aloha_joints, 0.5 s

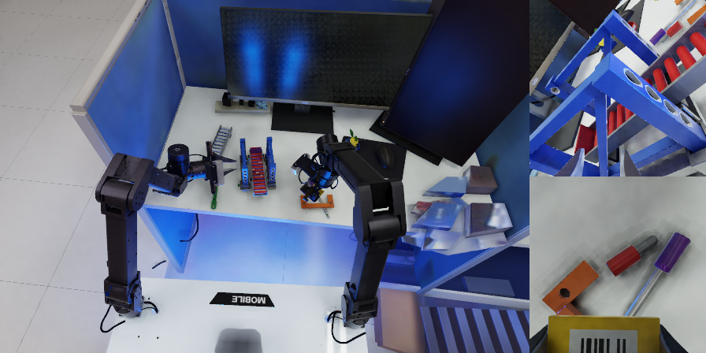R joints 10 107 77 -48 -8 -40, 375 -210 68, 15 13 -98, 77 -63 4, 59. L joints -13 122 58 49 57 64, 437 64 98, 34 -93 -17, -65 -10 -76, 21. Camera -171 -44 946, 56 0 -83, 4 -100 3
[-0.224, 2.131, 1.006, 0.858, 1.002, 1.122, 0.24, 0.182, 1.867, 1.343, -0.832, -0.133, -0.697, 0.67]

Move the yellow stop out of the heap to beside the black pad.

[-0.224, 2.131, 1.006, 0.858, 1.002, 1.122, 0.24, 0.002, 2.290, 1.927, -1.160, -0.218, -1.689, 0.53]
